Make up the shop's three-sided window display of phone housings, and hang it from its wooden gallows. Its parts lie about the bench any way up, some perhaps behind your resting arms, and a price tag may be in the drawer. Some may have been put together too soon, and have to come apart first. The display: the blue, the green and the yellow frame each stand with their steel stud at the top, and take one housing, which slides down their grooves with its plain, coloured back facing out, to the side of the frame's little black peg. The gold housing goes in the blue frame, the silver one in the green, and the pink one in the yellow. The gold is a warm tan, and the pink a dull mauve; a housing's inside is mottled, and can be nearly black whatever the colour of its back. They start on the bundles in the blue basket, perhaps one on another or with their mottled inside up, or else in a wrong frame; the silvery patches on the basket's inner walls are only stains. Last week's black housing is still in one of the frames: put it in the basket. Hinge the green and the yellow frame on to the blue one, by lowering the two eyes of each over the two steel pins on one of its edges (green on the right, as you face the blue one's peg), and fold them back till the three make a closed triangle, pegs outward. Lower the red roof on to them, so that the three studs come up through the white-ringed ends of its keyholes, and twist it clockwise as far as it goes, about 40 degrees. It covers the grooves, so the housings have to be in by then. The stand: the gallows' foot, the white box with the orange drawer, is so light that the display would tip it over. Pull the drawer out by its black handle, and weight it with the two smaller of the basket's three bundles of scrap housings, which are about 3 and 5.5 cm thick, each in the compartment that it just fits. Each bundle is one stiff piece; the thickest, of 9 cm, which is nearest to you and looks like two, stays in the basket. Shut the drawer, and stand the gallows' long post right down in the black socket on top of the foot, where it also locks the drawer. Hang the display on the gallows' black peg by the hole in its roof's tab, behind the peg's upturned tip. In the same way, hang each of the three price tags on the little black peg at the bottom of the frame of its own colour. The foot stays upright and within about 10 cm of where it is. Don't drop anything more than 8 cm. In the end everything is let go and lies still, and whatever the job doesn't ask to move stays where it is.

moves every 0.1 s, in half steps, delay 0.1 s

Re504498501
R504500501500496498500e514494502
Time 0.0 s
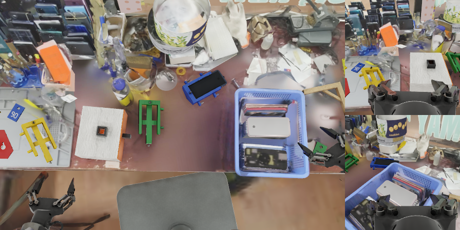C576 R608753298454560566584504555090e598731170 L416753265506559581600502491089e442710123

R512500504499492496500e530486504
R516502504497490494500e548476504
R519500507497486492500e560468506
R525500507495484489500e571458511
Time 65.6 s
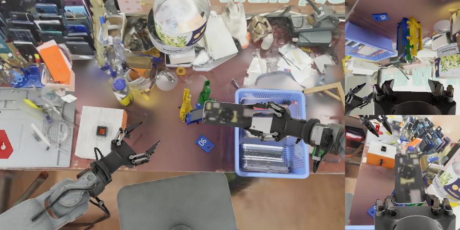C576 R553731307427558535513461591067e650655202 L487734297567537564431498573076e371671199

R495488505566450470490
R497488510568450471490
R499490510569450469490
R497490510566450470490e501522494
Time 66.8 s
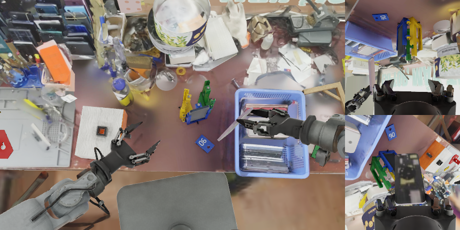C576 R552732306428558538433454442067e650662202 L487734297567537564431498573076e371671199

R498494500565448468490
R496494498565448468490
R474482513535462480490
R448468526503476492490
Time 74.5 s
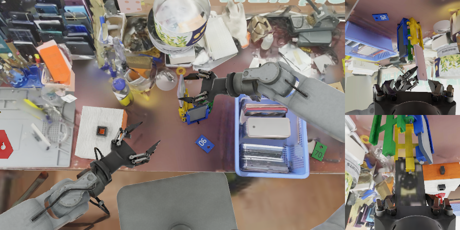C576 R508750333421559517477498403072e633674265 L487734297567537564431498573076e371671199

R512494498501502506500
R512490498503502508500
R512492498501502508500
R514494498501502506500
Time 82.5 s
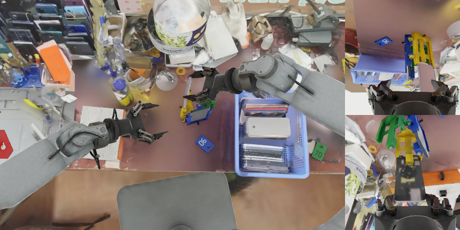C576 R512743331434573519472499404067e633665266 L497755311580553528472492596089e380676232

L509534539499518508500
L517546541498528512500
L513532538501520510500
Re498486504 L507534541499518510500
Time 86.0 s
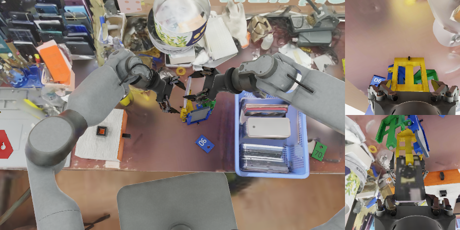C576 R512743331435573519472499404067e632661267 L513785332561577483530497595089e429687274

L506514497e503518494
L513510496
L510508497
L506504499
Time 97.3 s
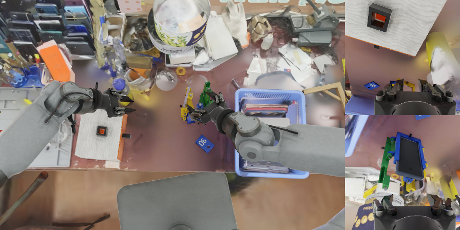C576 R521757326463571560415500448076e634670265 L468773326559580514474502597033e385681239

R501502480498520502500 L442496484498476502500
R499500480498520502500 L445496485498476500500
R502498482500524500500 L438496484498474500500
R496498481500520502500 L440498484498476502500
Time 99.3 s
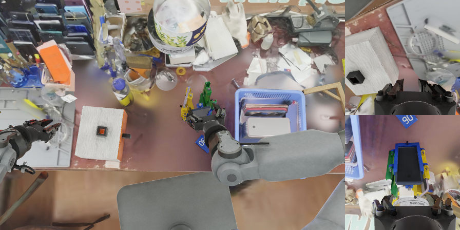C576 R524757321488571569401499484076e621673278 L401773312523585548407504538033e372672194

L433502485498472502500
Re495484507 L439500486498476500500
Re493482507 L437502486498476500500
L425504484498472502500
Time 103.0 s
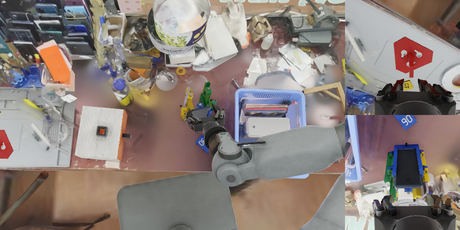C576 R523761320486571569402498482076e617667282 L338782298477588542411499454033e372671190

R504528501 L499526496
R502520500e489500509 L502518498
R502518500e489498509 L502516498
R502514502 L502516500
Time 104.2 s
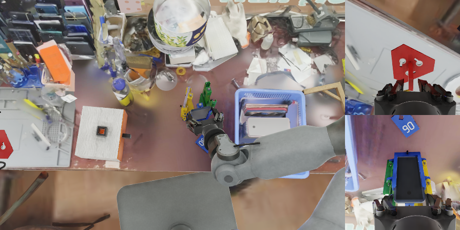C576 R524769320486572568402499481076e615669284 L338791297477588542411499454033e372674193

R502502500500500498491 L500502498500500500491
R502502500500500500482 L502502500500500500482
R502502502500500500482 L502502500500500500483
R502502502500500500482 L502502498500500500486
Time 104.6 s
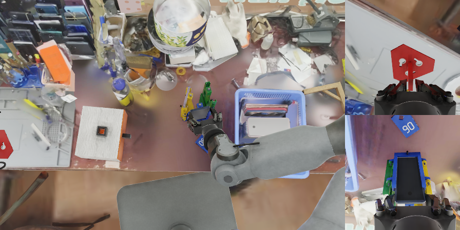C576 R524769320486572568402499481067e614669284 L337791297477588542411499454016e372674193

R504502501500500500491 L502502498500500500490
R504500501500500500491 L502502498498500500491
R504500501500500500491 L502502498498500500495
L502500498500500500495
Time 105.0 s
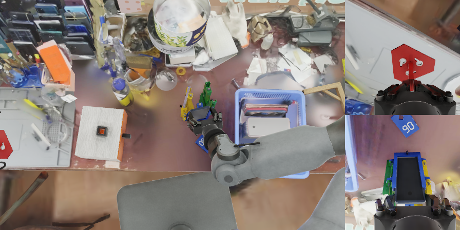C576 R524769320485571568402498481067e615669284 L337791297477588542411499454010e372674193

L502500500500500498495
L504502501
hold
hold
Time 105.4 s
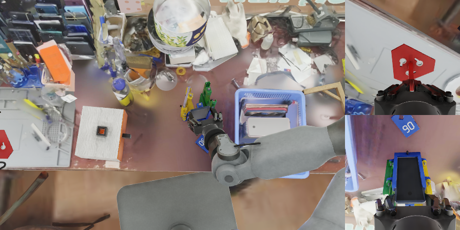C576 R524769320485571568402498481067e615669284 L338791298477588542411499454010e372673193

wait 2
R500490500 L500486498
R500478500 L500470498
R498462502 L500442500
R498452504 L499420508
R495442505 L500410512
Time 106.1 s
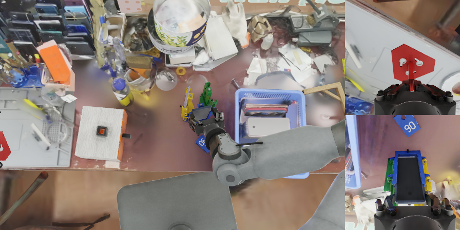C576 R525765320486572568402499481067e616667283 L338784296478589541411499454010e372671190

R495438505e509464495 L503412510
R495448505e502468496 L501444510
R495462505 L501476508
R498476504 L502494502
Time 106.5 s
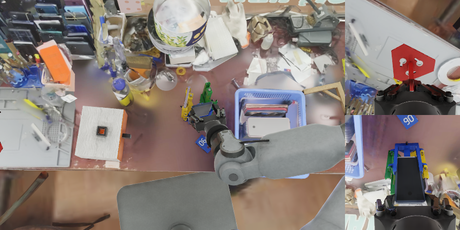C576 R524756320486572568402499481067e618661281 L338772297478588542411499454010e372668185

R498480504 L500496502
R496482503 L498496502
R496482501 L498496502
R496482501 L498496502
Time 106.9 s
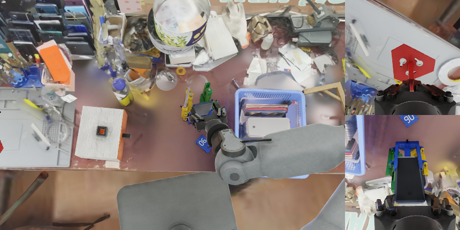C576 R525753320486572568402499481067e619659281 L338772297478588542411499454010e372668185

R496482503e494482503 L498494502
R496486503e491480505 L500496502
R496490503
R496494501
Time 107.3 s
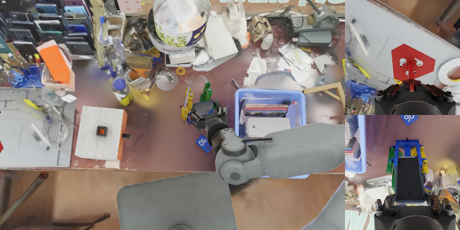C576 R525751320486572568402499481067e619657281 L338772297478588542411499454010e372668185

R496496501
R494496501
R494496501
R496496501
R498496502
R498496502
R496496501
R496496501
R498498502
R498498502
R496496501
R496466501 L522466501500516500492
R498438500 L546432502500532500492
R496424503 L560436508502532500492
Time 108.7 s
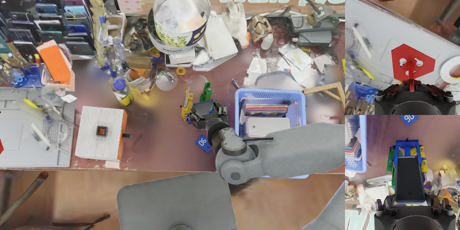C576 R525748320486573567402499481067e619655280 L341767297481588543408499461010e372667182

R495430505e508460485 L567458509502528500492
R498440504e504460488 L566474505500524500492
R498438504 L566478505500524500492
R500440498 L572486505500526498492
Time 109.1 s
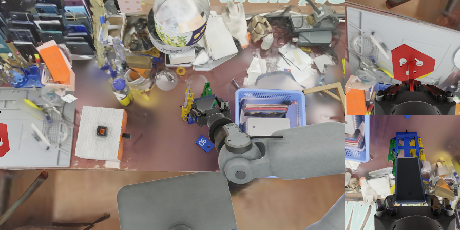C576 R525736320486572568402499481067e622648276 L353759298489588547402498480010e373664177

R500440500 L568490505500524498492
R511468495497508508490 L566492503500524500492
R521494491488516513490e524494473 L572492503500526500492
R524506489486516512490e524496473 L570494503498524500492
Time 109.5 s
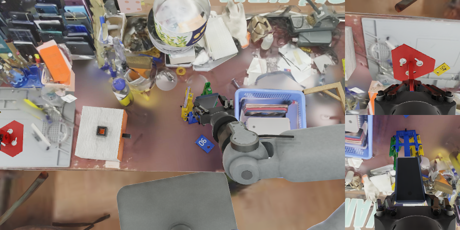C576 R526729318486574566401496484067e626645272 L367757299498588548400499498010e373663176

R525506493488516513490 L568494503498524500492
R530512490484518514490 L572494505500526498492
R530514490486516512490 L570496505500524498492
R529512494488516513490 L570498505500524500492
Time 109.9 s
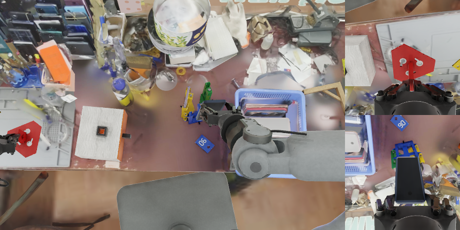C576 R531732315487580559401486497067e631647266 L381756299506588547401499516010e373664176

R530516490484518514490 L576498506500528500492
R528516489484518512490 L572498505500526498492
R529514492486518512490 L570498505500524498492
R530516490486518514490 L574500506500526500492
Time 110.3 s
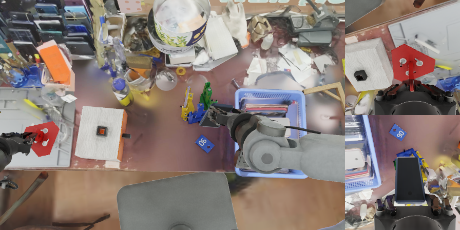C576 R537735312486585551403478510067e637651258 L395755300515588545406499533010e373665178

R529516492486518514490 L572500505500524500492
R530518490484518514490 L570500505500524498492
R532520488484518514490 L574500504500526498492
R532518490486518512490 L570500505500524500492
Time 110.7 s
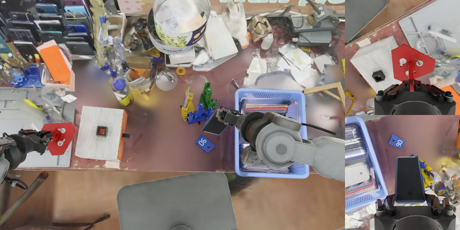C576 R542738310483588544407471524067e643656249 L409756300523588542413499549010e372666182

R532518490484518512490 L570502503500526500492
R530518488484518514490 L572502503500526500492e498530528
R529516492486518512490 L568502503500524498492e501532526
R530520488484518512490 L573506499498524498492
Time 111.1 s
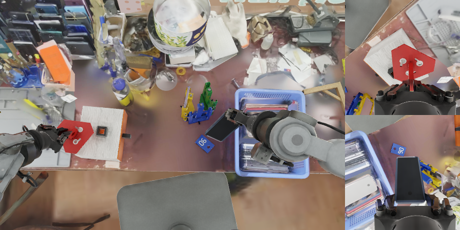C576 R548742307480591536414466538067e646661240 L424755301529588537424498565010e372670188

R532520488484518514490 L572506501500526500492
R532518490484518512490 L570504501500524498492
R532518488484518512490 L568504501500524498492
R532520486484518514490 L572506501498526500492
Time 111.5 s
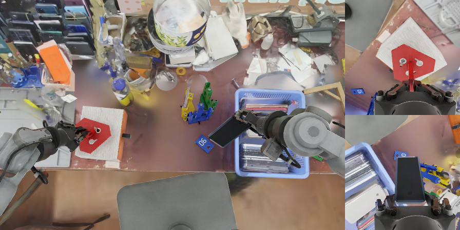C576 R553745304476593528422464551067e649665231 L438756301536588532436498577010e372675195

R532520488484518512490 L568506503498524500492
R532520490484518512490 L566508505500524500492
R532520488484518514490 L568510503500526500492
R532520488484518512490 L566508501498524498492
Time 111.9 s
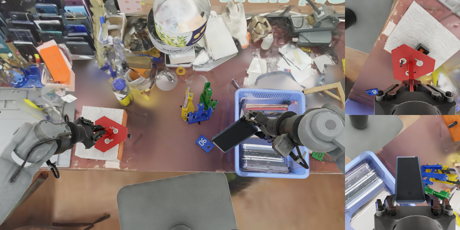C576 R558749302470593521432464564067e650669223 L452757302541588524452498587010e373680205

R532520486484518512490 L564510502498522500492
R532520486484518512490 L566512505500524500492e514504562
R532520486484518512490 L564512502500524500492e514496560
R532520486484518512490 L560516502498524500492
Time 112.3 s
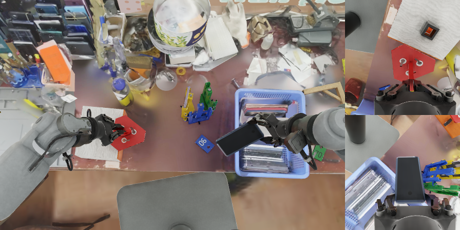C576 R564752299463592515444466575067e650672216 L466759302545588517468499595010e376682217

R534522486482518512490 L566520501498526500492
R532520486484516512490 L560520502500524500492
R532520488484516512490 L558526503500524500492
R532522484482518512490 L558534503500524502492e531492571
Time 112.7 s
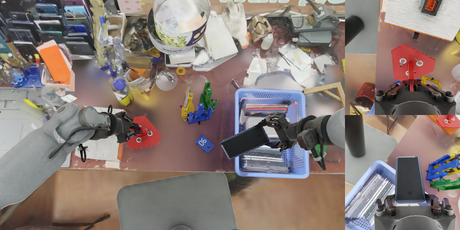C576 R570756296456589509456470584067e650674210 L479762302548587508486498599010e381684229

R532520486485518510490 L554536501498522502492e531484569
R532520486484518512490 L538548501498524502492
R534522484482520514490 L530562502498526500492
R532520486484516512490 L520558501498522502492
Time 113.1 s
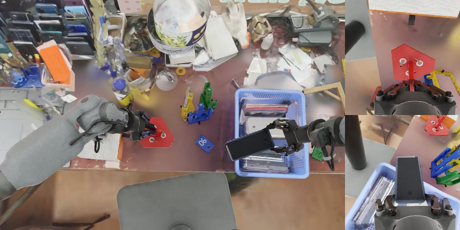C576 R575759294449586504469477592067e650676206 L490770302549587500504498600010e387683241

R532522484484516512490 L512564500498510502492e526500534
R537524483480520514490 L510570499e521502527
R530520486485516510490 L501556496
R532520486484518512490 L500544498
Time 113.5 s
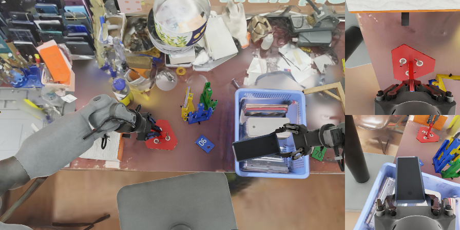C576 R582763291442581501482486597067e649676203 L493782302548588496512498599010e393685248

R537524483480522518490 L502544498
R547536480476526517490 L501540494e512498516
R543538481476526517490e504482517 L499532494e510488517
R528548487485514510490e506478529 L496516499
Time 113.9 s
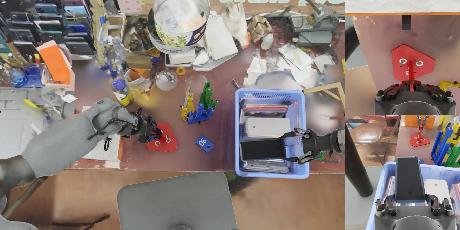C576 R588768288432573500499499600067e649676203 L494789302548587495511499599010e395687250

R517554490494502499490 L498506502
R505544495
R502526500
R504522502 L500502500500500500524e503484510
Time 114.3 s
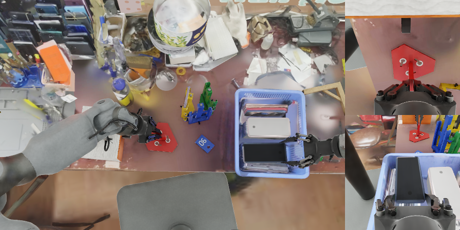C576 R591777286430572499502503600067e650673208 L493791302548588495512499599010e395685251

R499520504 L500500500500500500524e503480510
R500518502 L498500500500500502519
R500514502 L500502498500500502505
R501510504
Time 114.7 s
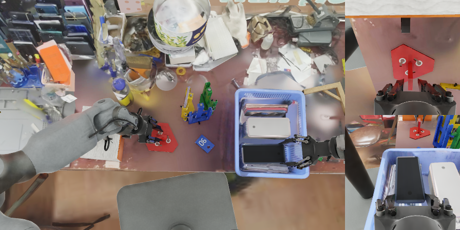C576 R591781286430572499502503600067e650672211 L493791302548588496511499599032e396683252

R501506504
R499506504
R499508504
R499508504 Le501488506
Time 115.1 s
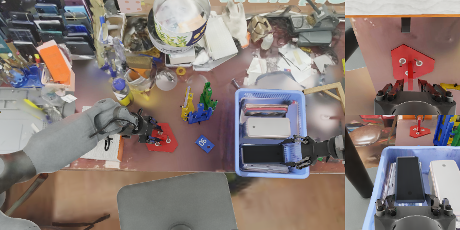C576 R591783286430572499502503600067e650672214 L493791302548588495511499599032e396683253

R499508504 Le501486506
R499504504
hold
R501498504500500500514
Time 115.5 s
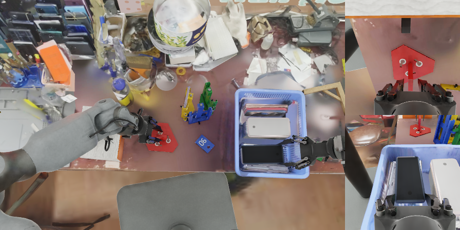C576 R591785286430572499502503600067e650671215 L493791302547588496511499599032e396682253

R501498504500500500512
R502500502500500500509
hold
hold
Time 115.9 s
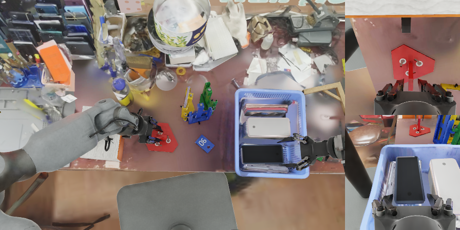C576 R591785286430572499502503600078e650671215 L493791302547588495511499599032e396681253

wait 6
R504466501 L498472500
R506434499 L498444498
R516412504503502504500 L496430501506488489540
R527406497503502506500 L498432500509476479540
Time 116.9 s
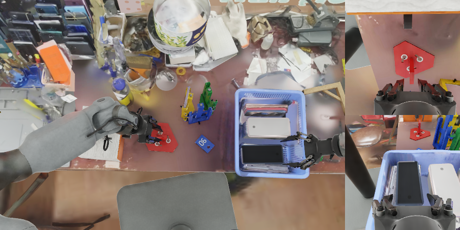C576 R593776286430572498501504600078e650673209 L493784302549587497510498599038e394679251

R536402501501504504500 L493440489507472477532
R540400503501502504500e496486465 L500442484507474477513
R544402518503502506500e503472492 L500442486507474477500
R549412525 L500442486507474477500
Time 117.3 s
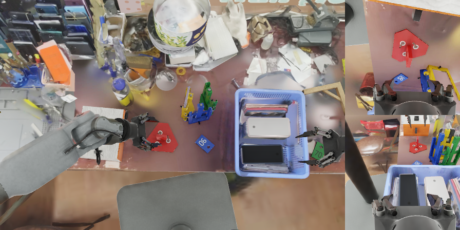C576 R599756286427568499502504600078e649674200 L492771302561578513489492599075e383678236

R541440544500500502500 L500450488507476481500
R528462562 L499456490504480482500
R524476564500500502500e509458574 L499460490504484484500
R509510554500498502500 L497464494506482487500
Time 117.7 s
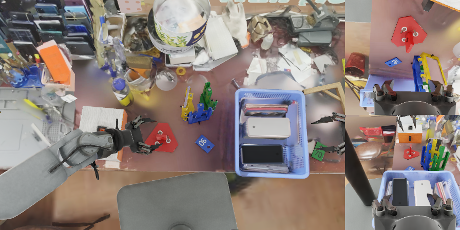C576 R606743296425566500502503600078e650670207 L492760301568568527471490595076e377678223

R498546548 L499462492506480485500
R490556543496498501500 L499462490504482484500
R482560530498498504500 L497462490504484484500
R478570517 L497462492504482484500e490504450
